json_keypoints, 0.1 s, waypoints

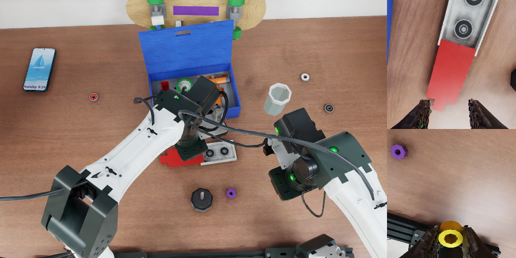R 166 -185 171, 3 1 -100, 35 -94 0, 18. L 286 30 115, 6 -6 -100, -92 -39 -3, 34. Camera 23 20 891, 37 0 -93, -3 -100 -1
{"right": {"points": [162.5, -187.2, 290.6, 159.7, -167.6, 170.7, 172.8, -203.3, 170.6]}, "left": {"points": [278.8, 37.6, 234.2, 261.3, 20.0, 113.7, 311.1, 40.8, 115.5]}}

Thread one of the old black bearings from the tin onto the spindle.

{"right": {"points": [163.4, -187.7, 286.0, 161.7, -177.6, 166.1, 168.5, -196.4, 166.1]}, "left": {"points": [295.8, -10.0, 213.0, 270.4, -15.6, 92.9, 322.5, -6.6, 93.1]}}
